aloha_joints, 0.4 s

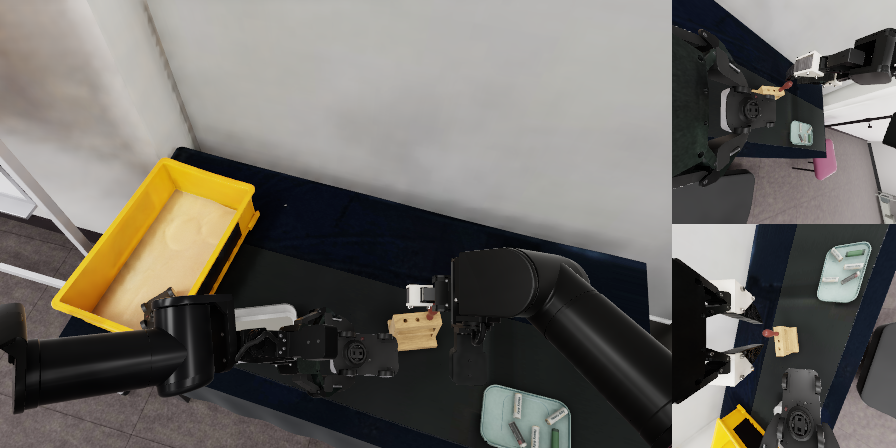R joints -70 -16 92 -58 67 -42 38, 602 -49 181, 36 9 -93, -27 96 -1, 52. L joints -41 48 -86 -92 31 10 -10, 444 69 191, 37 -63 -68, -93 -30 -21, 76. Camera 179 20 1058, 51 17 -84, 31 -95 0
[-0.724, 0.844, -1.507, -1.599, 0.543, 0.173, -0.177, 0.92, -1.223, -0.282, 1.614, -1.004, 1.166, -0.738, 0.658, 0.63]

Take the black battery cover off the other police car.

[-0.724, 0.844, -1.507, -1.599, 0.543, 0.173, -0.177, 0.43, -1.232, -0.290, 1.607, -1.017, 1.158, -0.745, 0.669, 0.63]
